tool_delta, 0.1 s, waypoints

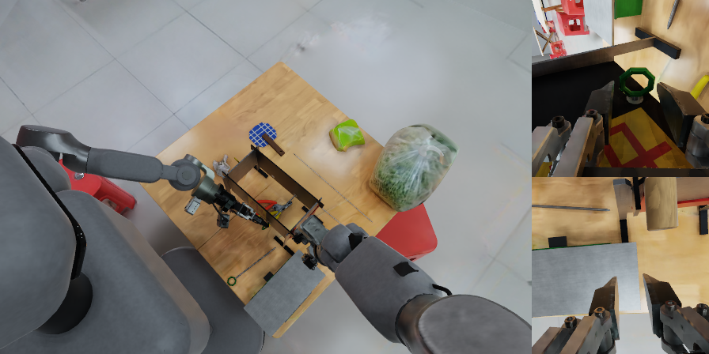R 118 926 146, -13 98 12, 68 0 73, 24. L -8 1015 253, 78 49 -38, -37 86 34, 37. Camera 1111, 0 93 38, 100 0 0

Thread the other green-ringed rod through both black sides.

R492480506494501497501 L503501469500500500501
